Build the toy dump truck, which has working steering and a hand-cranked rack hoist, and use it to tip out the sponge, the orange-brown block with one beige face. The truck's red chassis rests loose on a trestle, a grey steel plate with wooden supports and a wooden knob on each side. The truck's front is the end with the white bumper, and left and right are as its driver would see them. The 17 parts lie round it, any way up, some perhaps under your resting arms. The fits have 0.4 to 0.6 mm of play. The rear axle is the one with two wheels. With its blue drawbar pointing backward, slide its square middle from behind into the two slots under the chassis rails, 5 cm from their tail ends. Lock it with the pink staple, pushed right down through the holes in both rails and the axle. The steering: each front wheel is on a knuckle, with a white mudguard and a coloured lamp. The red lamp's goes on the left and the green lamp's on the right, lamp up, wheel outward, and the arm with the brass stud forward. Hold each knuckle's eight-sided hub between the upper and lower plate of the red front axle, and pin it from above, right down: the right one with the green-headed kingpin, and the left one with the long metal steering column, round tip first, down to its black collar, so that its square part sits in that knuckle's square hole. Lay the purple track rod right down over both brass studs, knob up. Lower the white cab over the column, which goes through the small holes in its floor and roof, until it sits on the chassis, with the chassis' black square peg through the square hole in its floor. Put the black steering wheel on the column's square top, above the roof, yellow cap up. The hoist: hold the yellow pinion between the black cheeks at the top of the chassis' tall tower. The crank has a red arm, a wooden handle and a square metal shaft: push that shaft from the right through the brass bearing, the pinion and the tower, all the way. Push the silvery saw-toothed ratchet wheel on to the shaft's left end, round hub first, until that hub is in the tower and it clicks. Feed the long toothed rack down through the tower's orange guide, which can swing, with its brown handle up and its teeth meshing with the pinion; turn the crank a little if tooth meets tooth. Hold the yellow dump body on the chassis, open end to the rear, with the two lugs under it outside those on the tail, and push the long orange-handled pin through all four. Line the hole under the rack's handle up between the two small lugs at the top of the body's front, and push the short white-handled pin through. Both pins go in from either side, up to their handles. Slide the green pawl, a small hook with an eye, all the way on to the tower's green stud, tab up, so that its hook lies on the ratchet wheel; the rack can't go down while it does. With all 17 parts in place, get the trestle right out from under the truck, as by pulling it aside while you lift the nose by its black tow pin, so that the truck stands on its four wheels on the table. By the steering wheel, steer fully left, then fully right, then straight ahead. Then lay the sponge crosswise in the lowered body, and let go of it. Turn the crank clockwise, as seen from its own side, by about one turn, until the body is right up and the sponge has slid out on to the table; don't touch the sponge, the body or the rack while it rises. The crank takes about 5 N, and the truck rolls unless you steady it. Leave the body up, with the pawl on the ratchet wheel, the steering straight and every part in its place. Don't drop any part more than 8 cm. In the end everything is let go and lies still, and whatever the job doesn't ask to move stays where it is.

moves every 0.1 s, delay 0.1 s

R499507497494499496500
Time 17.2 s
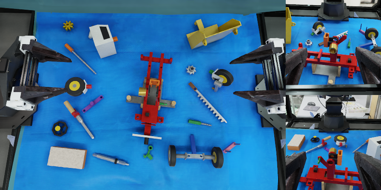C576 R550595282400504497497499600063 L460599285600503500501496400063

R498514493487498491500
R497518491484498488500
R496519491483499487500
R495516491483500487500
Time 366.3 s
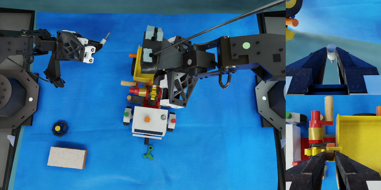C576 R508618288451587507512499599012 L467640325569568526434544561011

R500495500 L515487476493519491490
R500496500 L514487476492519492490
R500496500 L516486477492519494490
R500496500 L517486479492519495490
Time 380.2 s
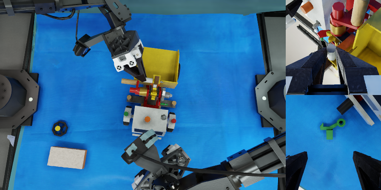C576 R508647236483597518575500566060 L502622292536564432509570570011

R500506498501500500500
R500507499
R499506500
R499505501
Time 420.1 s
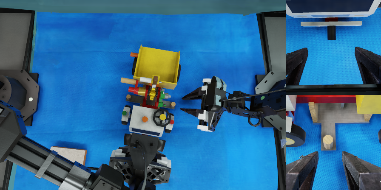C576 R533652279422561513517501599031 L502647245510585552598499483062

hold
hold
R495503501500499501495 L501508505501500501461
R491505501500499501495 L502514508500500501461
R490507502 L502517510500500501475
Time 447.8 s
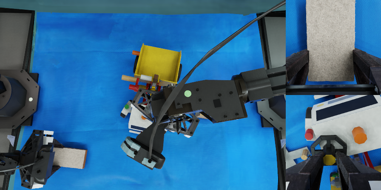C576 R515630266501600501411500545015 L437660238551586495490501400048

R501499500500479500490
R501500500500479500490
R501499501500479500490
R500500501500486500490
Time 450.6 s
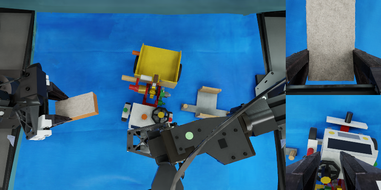C576 R514626250501600504400501499025 L453629272566575505523486404048

R489515472505500501509 L520486524502495501490
R486520468506500501505 L525484532502492502490
R492513473504499501500 L517490522501494501490
R490516479505502501524 L519491520501496502490
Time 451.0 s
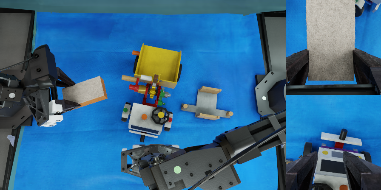C576 R511631241501600509400501499033 L459624280564576511529489405048

R485520482507505502524 L523491522502498503490
R483526481509506501513 L529489530502497504490
R489517484506503501500 L520492522501497502490
R493512502506505500506 L521491520500499502490
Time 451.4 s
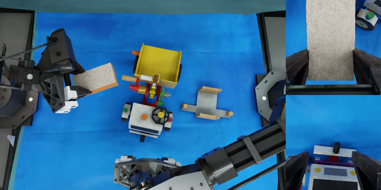C576 R506639236502598517400501505056 L466622288560578515531494405048

R492511519506509500506 L525491523501501502490
R490513531507512500500 L530489530501500502490
R492508524505509500500 L520491522
R494505519503506500500 L521492520500501500490
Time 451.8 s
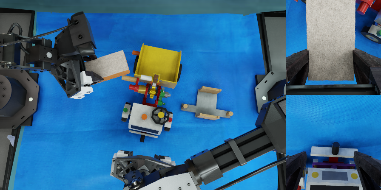C576 R504644241505597524401502514062 L473619296558580516530498405048

R496503515502505500500 L526489523501503500490
R498504517502505500500 L530488530501503500490
R498503513501503500500 L520490522
R500504509 L521491520500502498490
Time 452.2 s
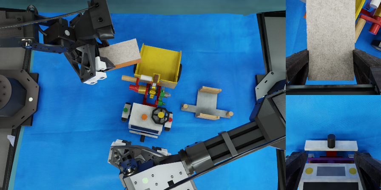C576 R503646246507596526402502520062 L481617304557581515525500403048

R501505504 L527490522501506498490
R501505502 L530490526501506498490
R501502501 L532495527501508499490
L535500523501512499490
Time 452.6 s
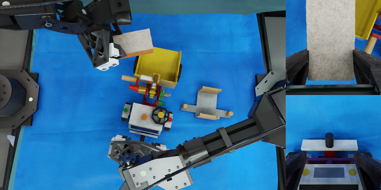C576 R503648248507596526402502521062 L489616312557581512516503401048

L530500517500510499490
L529506511499511499490
L531511506500514499490
L525508504499511499490
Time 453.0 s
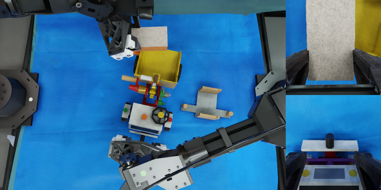C576 R503649248508596526402502520062 L500619317557582504499505400048

R500498500 L519510499499508499490
L516510496498507499490
L514511494498506499490
L513508494499505499490
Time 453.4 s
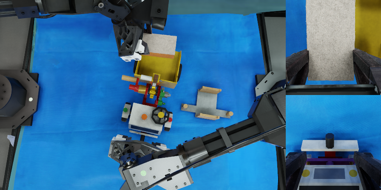C576 R503649249508596526402502520062 L506626317555584496486505401048

R500498500 L511505495499505499490
R500498499 L510500495499504498490
R500498500 L507499494499502498490
R499497500 L505499493
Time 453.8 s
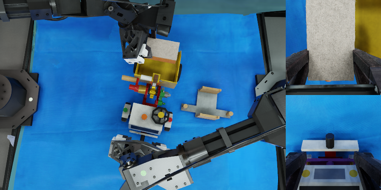C576 R503649249508596526402502521062 L508631316553585493481504402048

R500497500 L504499493
R500498500 L504500494499501498490
R499498499 L502502495
L501503495
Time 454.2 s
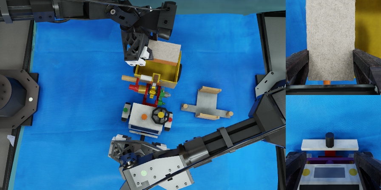C576 R503648249507596526402502521062 L509632315553584492479504402048

L501500496
L501498497
L501497496
L501497497
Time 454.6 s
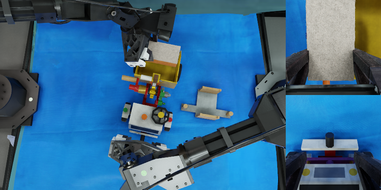C576 R503648249507596526402502521062 L509633315553584492479504402048

L501497497
L501496498
L500496498
L500497498
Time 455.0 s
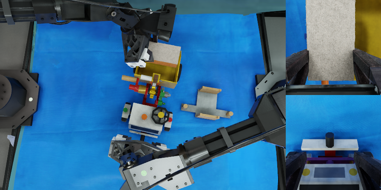C576 R503648249507596526402502521062 L509633315554584491480503402048

L500496499
L500496499
L500496500
L500497501
L500497501
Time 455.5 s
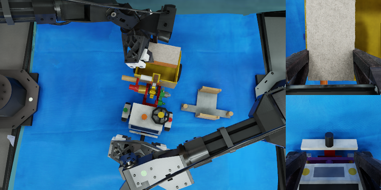C576 R503648248507596526402502521062 L509633314554584491479503402048

hold
hold
hold
hold
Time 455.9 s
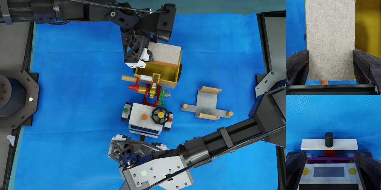C576 R503648248507596526402502521062 L509633314554584491479503402048

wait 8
R501511502500501500462 L500507500
R501518505501501500462 L500511500
R503522505501501500475 L500513500
R504522506501501499494 L500517500
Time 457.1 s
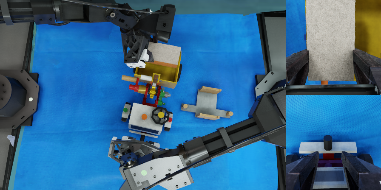C576 R502650249506596526402500521027 L509633314555583492479504402048

R504519506 L500518500
R503517506 L499520500500499503490
R503515506 L500520500
R504514505 L499519499
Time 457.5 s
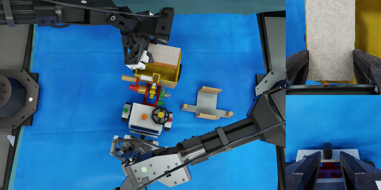C576 R502655250505596526402500521024 L509636315555583493479505402048

R504514505 L500518498
R504511504 L499515498
R504508504 L499516498
R504507504 L499516498
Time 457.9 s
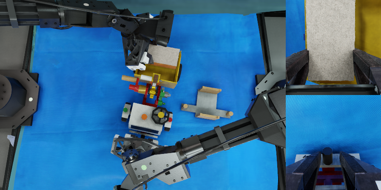C576 R503657250505596526402500521024 L509638315555583493480505402048

R503506503 L499516498
R503505503 L500513498
R503505502 L499511498
R503504502 L499511498
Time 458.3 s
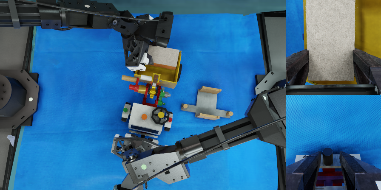C576 R503658251506596526402500521024 L509639315555583493480505402048

R502503502 L499511498
R501502501 L499510498
L500507498
L500504498
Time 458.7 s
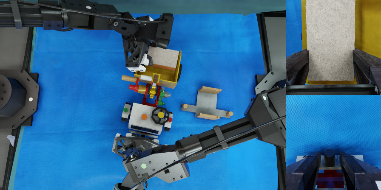C576 R503659251507596527402501521024 L509641315554584493480504402048

L500503499
hold
hold
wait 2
R500499499500500500475 L500501500500500500516
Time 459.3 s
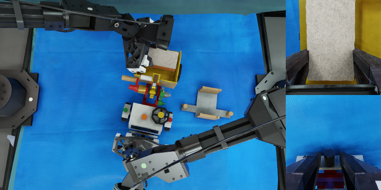C576 R503659251507596527402501522024 L509642315554584492480504402048

R500499499500500500475 L500500500500500500516
R500500500500500500488 L499501500500500500513
R500500500500500500488
R500500499500500500488
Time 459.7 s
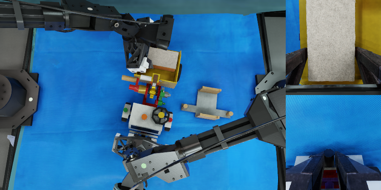C576 R503659251507596527402501522012 L509642315554584492480504402062

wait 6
L495492501
L490486503
L487477503
L487469504
L484463500502499496500
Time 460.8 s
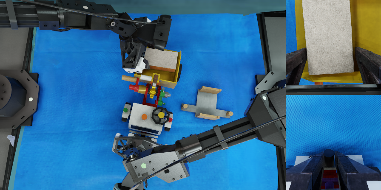C576 R503659251507596527402501522012 L506639313552585491478503402062

L480461494502498495500
L481463491502498495500
L479469484502499496500
L475474478502499498500
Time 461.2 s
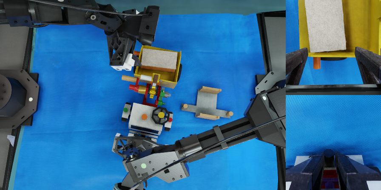C576 R503659251507596527402501522012 L499629311555583494480506402062

L474477478
L473481478502500499500
L474486480
L477489482502500499500
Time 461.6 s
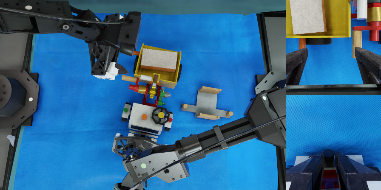C576 R503659251507596527402501522012 L490623303555583495480508402062

L481491485
L489494491
L493499494501500500500
L495504496501500501500
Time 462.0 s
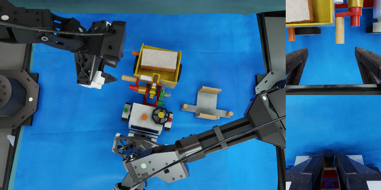C576 R503659251507596527402501522012 L484622298555583496479509403062

L495505495500500501500
L497504495500500501500
L497503496
L498502497500499501500
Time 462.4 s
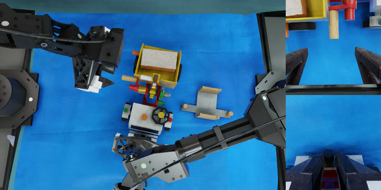C576 R503659251507596527402501522012 L482624296553585496478509403062

L501502499
L504503500
L504503500
L504504500
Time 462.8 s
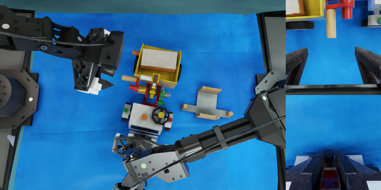C576 R503659251507596527402501522012 L482625296552585496478509403062

L503502500
L502502501
L502502501
L502502501
L502501501
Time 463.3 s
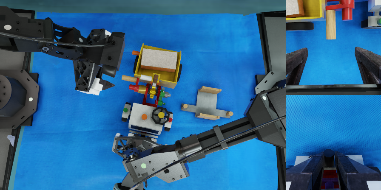C576 R503659251507596527402501522012 L482626296552585496478509403062

hold
hold
L501498500
L501498500
L501498500
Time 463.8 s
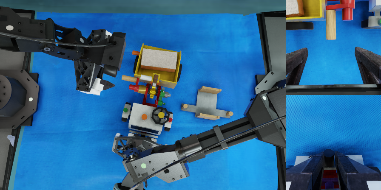C576 R503659251507596527402501522012 L482626296552585496479509403062

hold
L506506499501500499463
L510512499502500498463
L512514498502500498476
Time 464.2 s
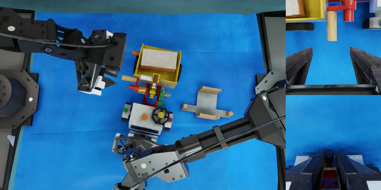C576 R503659251507596527402501522012 L483627296553585497479510403040

L506512498501500500495
L503512498
L502512499
L503511499
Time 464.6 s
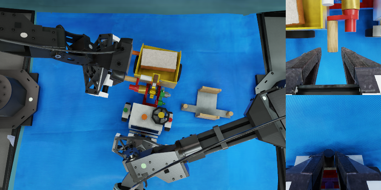C576 R503659251507596527402501522012 L487630296554584498479511403026

L502511499
L502510498
L502509498
L502509498
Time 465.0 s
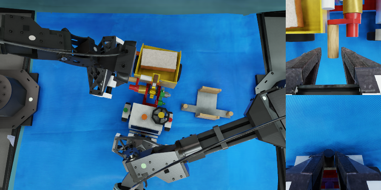C576 R503659251507596527402501522012 L488633296554584499479511403026

L500507498
L499504499
L498503498
L498503499
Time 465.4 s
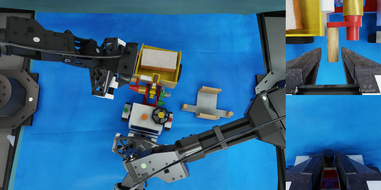C576 R503659251507596527402501522012 L489635296554584498480511403026

L498502498
L498503499
L498503499
L498502499
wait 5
L500500500500500500474
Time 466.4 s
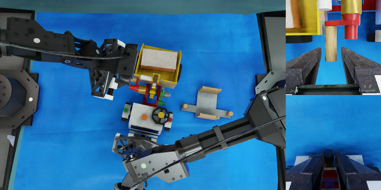C576 R503659251507596527402501522012 L488635295553585498479511403026

L500500500500500500474
L500500500500500500487
L499500500500500500487
L500500500500500500487
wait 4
R501500499 L500499502
R501499497500499500490 L501499503
R500499499 L501495502
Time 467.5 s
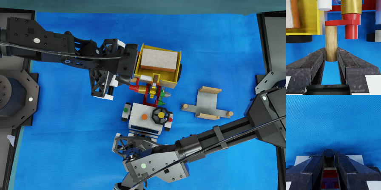C576 R503659251507596527402501522012 L488635295553585498479511403013

R500499501 L502490501
R499500505500501500490 L503486497
R497499509 L503484495500501499490
R498500511500503500490 L503482490501503498490
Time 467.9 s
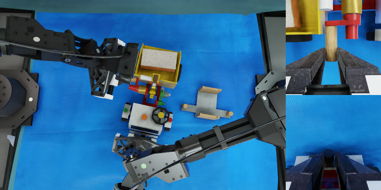C576 R503659251507596527402501522012 L488634295552586498479510403013

R497500515500503500490 L503481486501503498490
R496500518500504500490 L502481482500504498490
R496499521500504500490 L502481478500505497490
R495499524501505500490 L502481476500505497490
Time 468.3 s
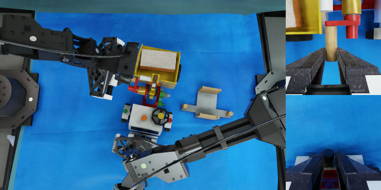C576 R503659251507596526402501522012 L488632294551586498479510403013

R495499526501505500490 L502484473500505497490
R494499527501505500490 L501488472500505498490
R495499528502505500490 L500491470500505498490
R495499528502505500490 L500495469499505499490
